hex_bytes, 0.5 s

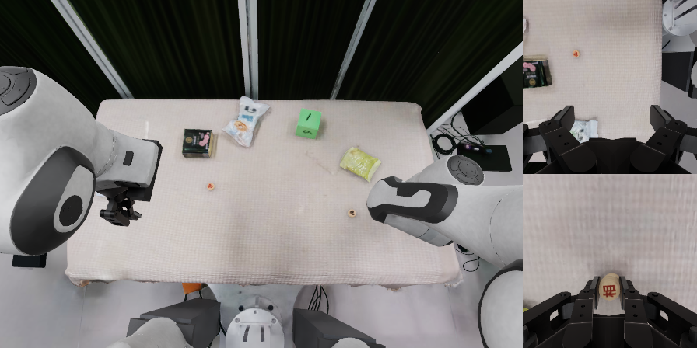R 388 819 194, 0 100 0, -5 0 -100, 22. L -237 535 161, 0 100 1, -9 1 -100, 85. Camera 853, 0 94 35, 100 0 0

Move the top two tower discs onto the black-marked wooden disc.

5A2830723800800800D96800800800800800800004
